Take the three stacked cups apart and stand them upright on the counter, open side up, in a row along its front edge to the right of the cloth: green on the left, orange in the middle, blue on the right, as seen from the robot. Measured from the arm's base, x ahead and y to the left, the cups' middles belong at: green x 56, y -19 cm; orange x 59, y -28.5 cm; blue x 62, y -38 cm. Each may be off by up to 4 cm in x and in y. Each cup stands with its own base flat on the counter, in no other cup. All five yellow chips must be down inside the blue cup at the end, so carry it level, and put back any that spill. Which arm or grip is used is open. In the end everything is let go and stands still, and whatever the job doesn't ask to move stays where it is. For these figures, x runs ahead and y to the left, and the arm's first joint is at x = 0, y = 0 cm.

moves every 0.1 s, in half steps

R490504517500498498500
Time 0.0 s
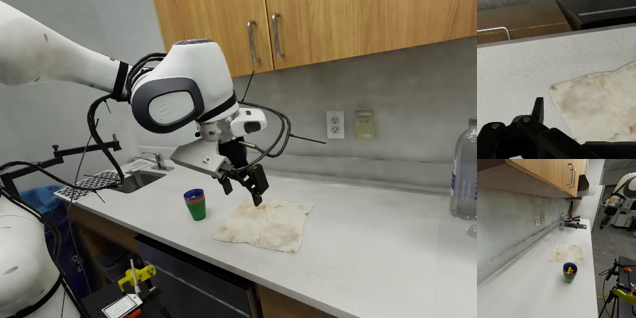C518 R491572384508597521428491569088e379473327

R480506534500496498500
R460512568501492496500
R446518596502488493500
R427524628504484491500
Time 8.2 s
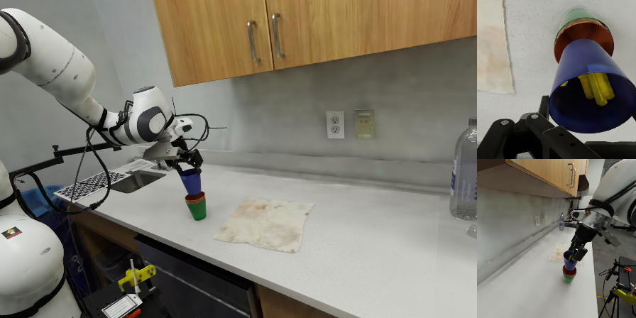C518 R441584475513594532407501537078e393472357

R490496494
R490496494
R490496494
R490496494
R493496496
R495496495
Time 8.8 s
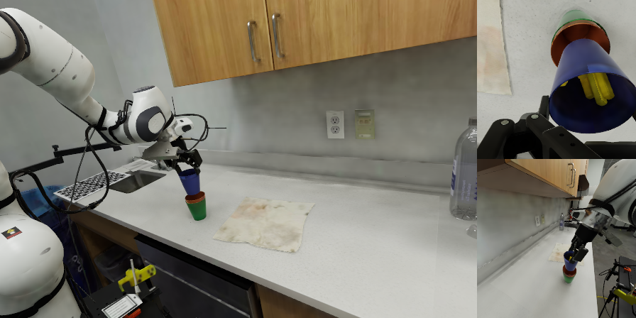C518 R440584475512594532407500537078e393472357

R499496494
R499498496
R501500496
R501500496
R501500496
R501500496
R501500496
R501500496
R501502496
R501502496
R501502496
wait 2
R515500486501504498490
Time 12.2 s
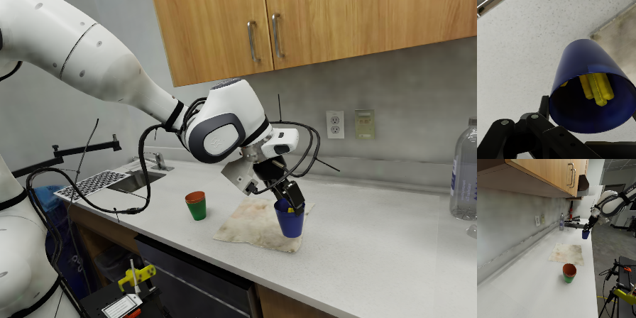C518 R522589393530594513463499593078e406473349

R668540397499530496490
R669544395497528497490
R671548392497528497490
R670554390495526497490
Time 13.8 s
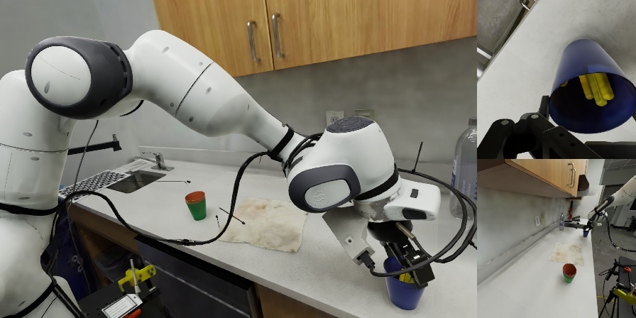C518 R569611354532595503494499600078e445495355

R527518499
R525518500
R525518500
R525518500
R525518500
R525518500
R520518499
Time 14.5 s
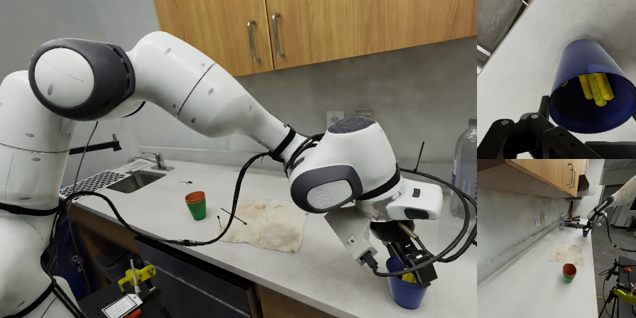C518 R570611354533594503493499600078e446496355

R514518498
R508518498
R501516498
R500516498
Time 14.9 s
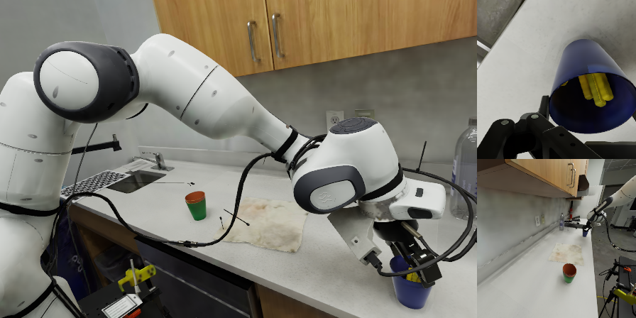C518 R572611354534594503493500600078e447497355

R498516499
R497516497
R497510497498500500514
R497504497498500500510
R497484497498500500510
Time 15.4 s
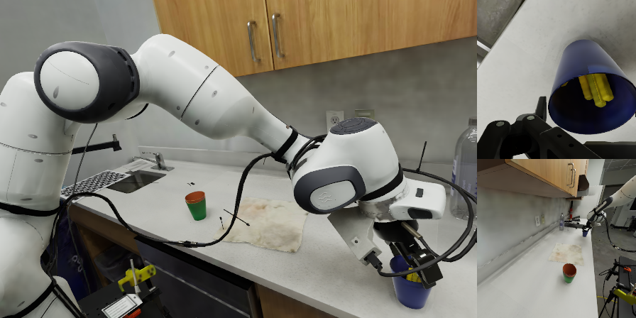C518 R572611354534594503493500600086e447497355

R497464497498500500505
R498434499
R493410498
R468408512499498504500
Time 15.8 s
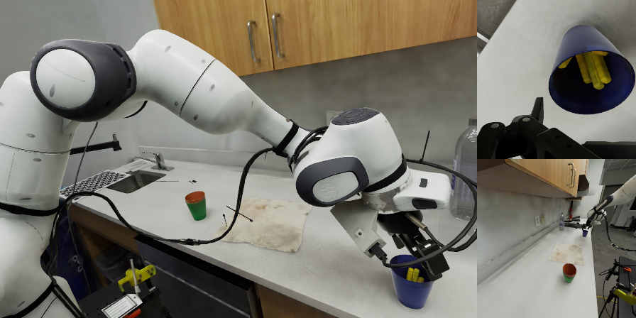C518 R575605354536593503493499600088e445495355

R445416527497496505500
R409438556497492505500
R378460579497488505500
R349476596498484507500
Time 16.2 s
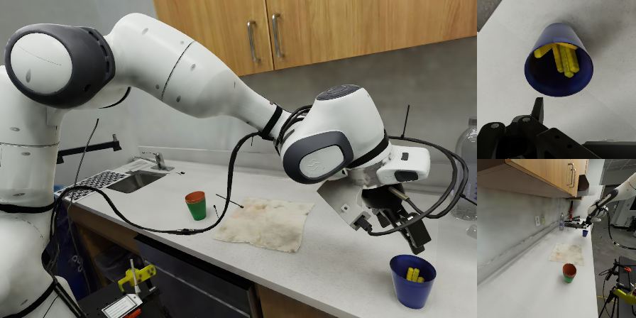C518 R570597361536593505488499599088e439490355

R334482602497482505500
R326482604499480502500
R324484603498480500500
R324486603498478500500
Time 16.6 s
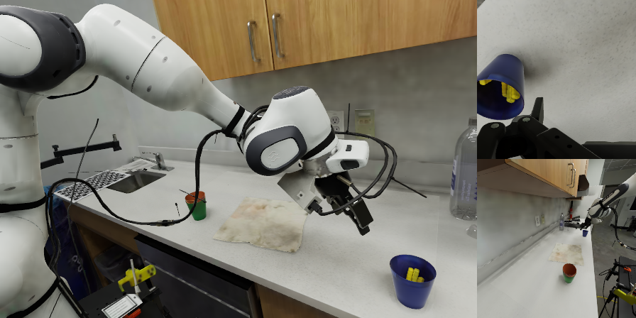C518 R549596381533594509475500597088e426482357

R324488603500476500500
R326488604500474500500
R328490602500474500500
R332490601500472500500
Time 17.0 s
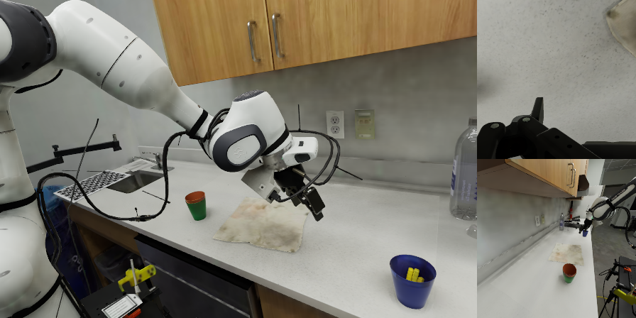C518 R531596397532594513462500593088e416477356

R333492598500472500500
R337492597500470500500
R339494597500470500500
R341494596502468500500
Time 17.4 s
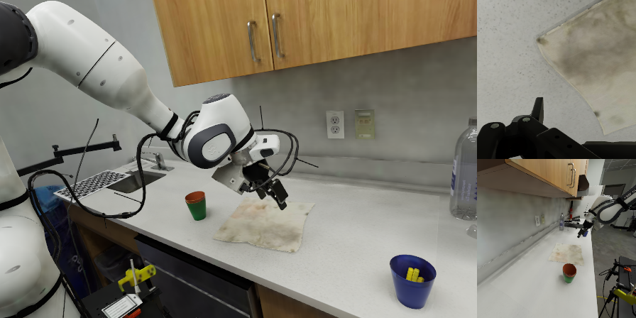C518 R508595418528594518446500584088e407474354

R343494596501468498500
R345496595500466498500
R346496593500466498500
R349496594500466498500
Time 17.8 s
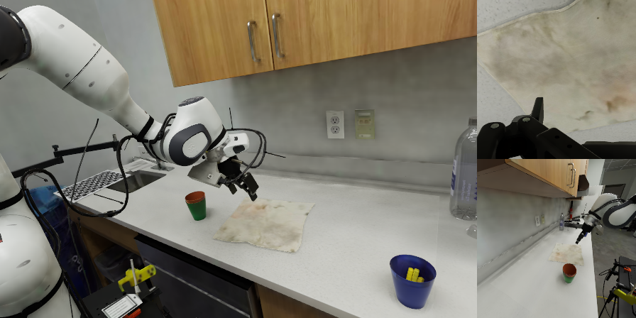C518 R488595436524594524430500572088e401473354

R353498593500466498500
R355498593500466498500
R356498592500466498500
R358500592500466500500
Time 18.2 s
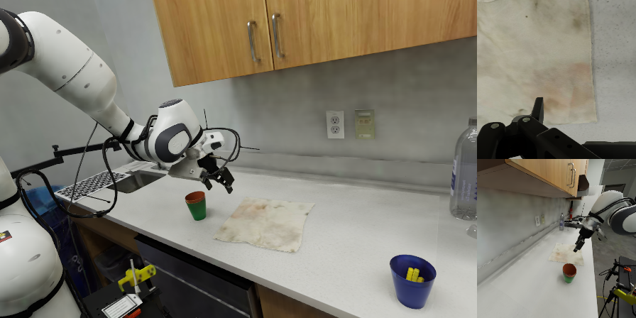C518 R467595453519594528418500557088e398473356

R361500595500466500500
R376502589500470500500
R390502586500474500500
R415506569500480500500
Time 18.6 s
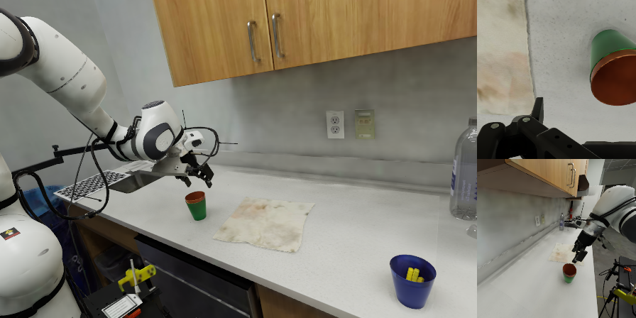C518 R448595468515594532409500542088e396473359

R434508556498486500500
R456508538498492500500
R472508526
R484506510
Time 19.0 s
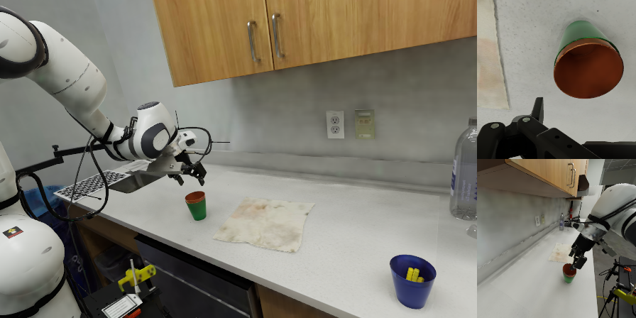C518 R441595474512594533407499536088e396474362

R490506502
R493504498
R495504495
R495504495
R492504494
R492504494
R494504493
R494504493
R494504493
R494504493
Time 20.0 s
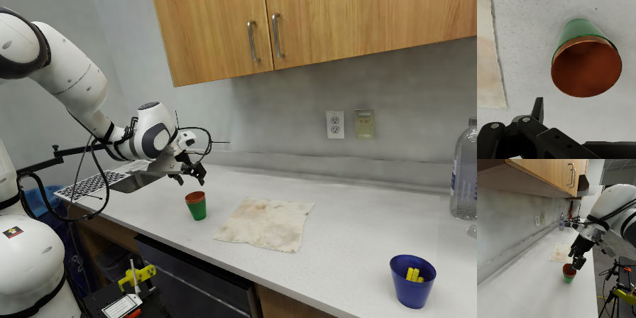C518 R441595475512594533407499536088e397474363

R494504493
R494502493
R496502493
R498502492
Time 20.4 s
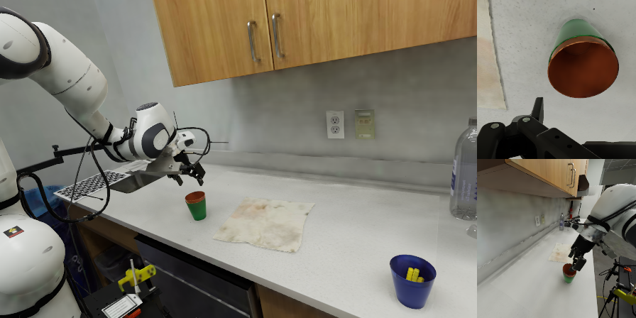C518 R440595475513594533407500537088e397474363

R500502492
R500502492
R500502492
R500502492
R500502492
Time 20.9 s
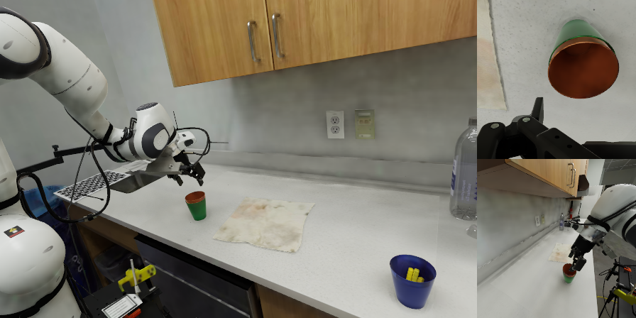C518 R440596475513594532407500537088e397474363

R500500492
R500500494
R499498496
R499498496
R499498496
R501512498
R502526500
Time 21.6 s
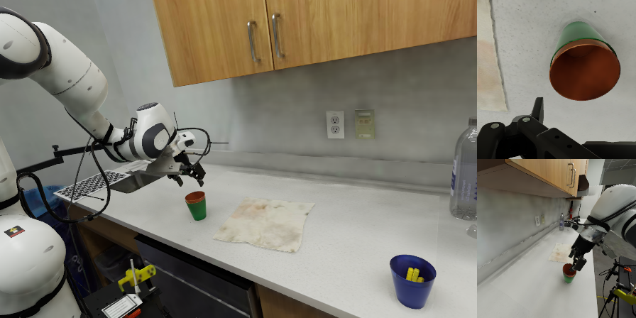C518 R440596475513594532407500537088e397474363

R502544501
R503558505
R504558507
R504554507
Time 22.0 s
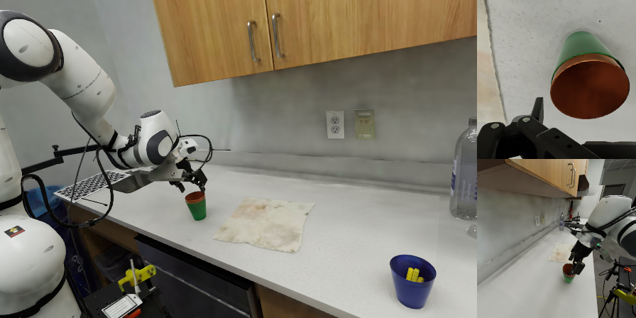C518 R440604474513595530407501537088e400476367

R502540508
R502528508
R500512508
R500504508
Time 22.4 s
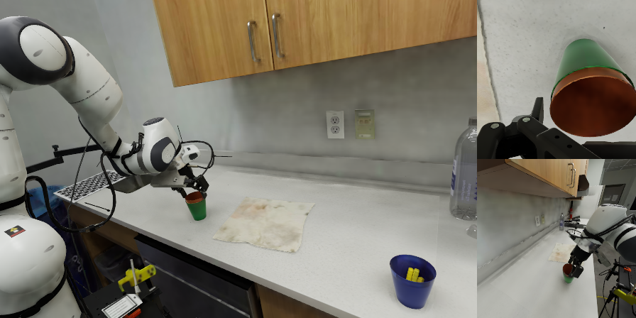C518 R440609474512595530407501537088e402477370

R500498506
R501496506
R501496506
R501496506
R501496506
R501496506
R501496506
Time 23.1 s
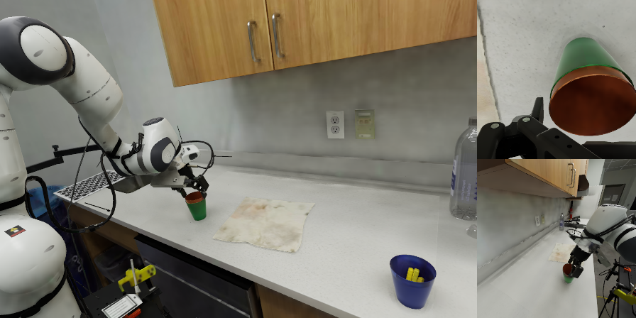C518 R440608475513594530407500537088e402477371

R501498504
hold
hold
hold
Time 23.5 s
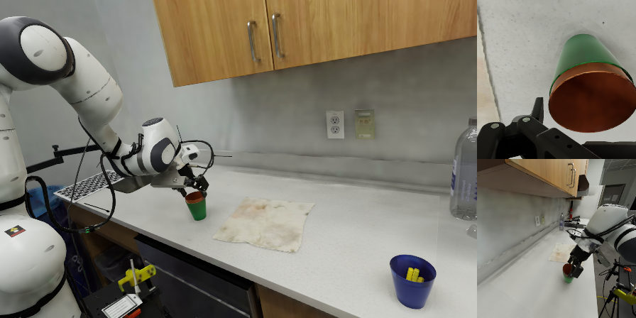C518 R440608475513594532407500537088e402477371

hold
hold
hold
R500500500500498500460
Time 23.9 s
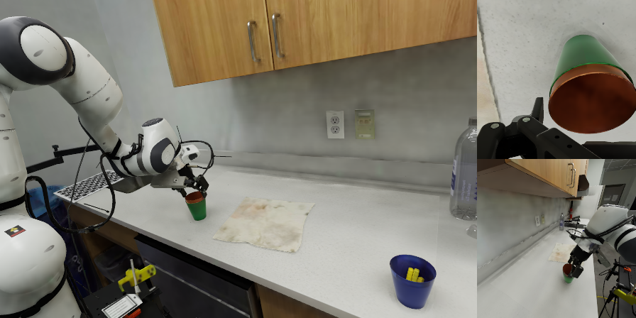C518 R440608475513594532407500537088e402477371

R500500500500498500460
R500500500500498500460
R500500500500498500460
R500500500500498500460
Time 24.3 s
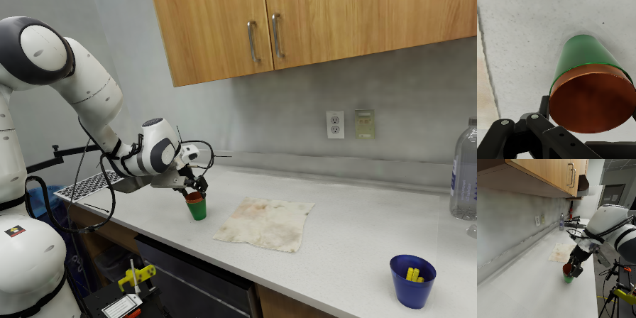C518 R440608475513594532407500537078e402477371

R500500500500498500460
hold
hold
hold
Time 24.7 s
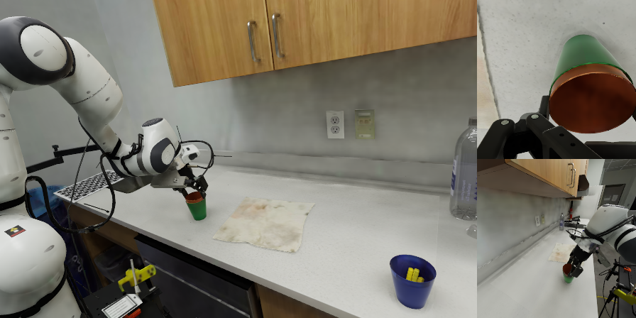C518 R440608475513594532407500536078e402477371

hold
R500490500
R500478500
R500448500
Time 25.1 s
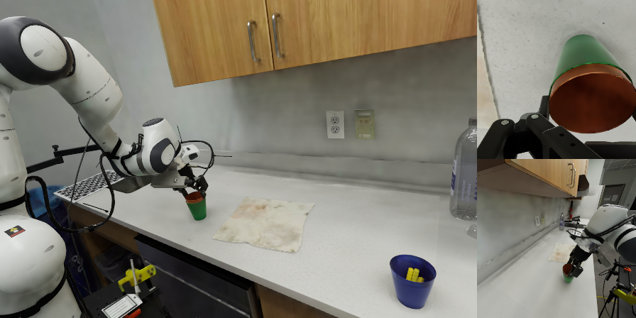C518 R440608475513594532407500536078e401477370

R500416498
R501390496
R499374494
R498388492
